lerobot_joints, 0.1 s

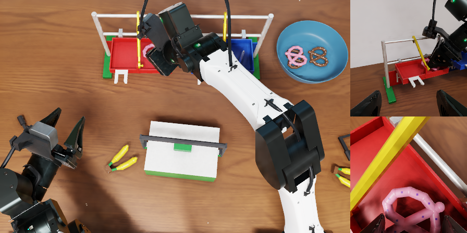R joints 34 127 107 -32 -10 -15, 474 86 133, 42 48 -77, 76 -65 2, 50. L joints 33 31 12 16 55 1, 256 255 239, 93 -36 -3, -36 -93 0, 51. Camera 28 32 901, 33 1 -94, 1 -100 -1
{"right_j1.pos": 34.4, "right_j2.pos": 126.7, "right_j3.pos": 107.5, "right_j4.pos": -31.9, "right_j5.pos": -9.6, "right_j6.pos": -14.6, "right_grip.pos": 55, "left_j1.pos": 33.0, "left_j2.pos": 31.4, "left_j3.pos": 11.5, "left_j4.pos": 16.4, "left_j5.pos": 54.8, "left_j6.pos": 0.8, "left_grip.pos": 56}

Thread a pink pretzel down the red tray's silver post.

{"right_j1.pos": 34.4, "right_j2.pos": 126.7, "right_j3.pos": 107.5, "right_j4.pos": -31.9, "right_j5.pos": -9.6, "right_j6.pos": -14.6, "right_grip.pos": 87, "left_j1.pos": 33.0, "left_j2.pos": 31.4, "left_j3.pos": 11.5, "left_j4.pos": 16.4, "left_j5.pos": 54.8, "left_j6.pos": 0.8, "left_grip.pos": 57}
